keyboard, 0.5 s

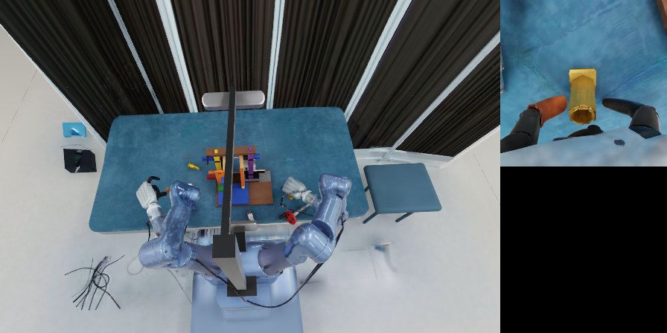R 203 1238 518, 12 97 19, -85 1 53, 38, tips 2 99 115, -9 131 136, -13 79 74, -29 85 66, -47 88 59. L -399 1076 491, 50 50 71, -71 -24 66, 50, tips 0 95 121, 14 140 136, 23 76 91, 36 82 75, 55 87 71. Camera 1265, -1 88 48, 100 1 0

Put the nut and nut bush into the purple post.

R> a3 f1 s6 x38 thumb 1 3 -5 index 0 -8 -2 L> z7
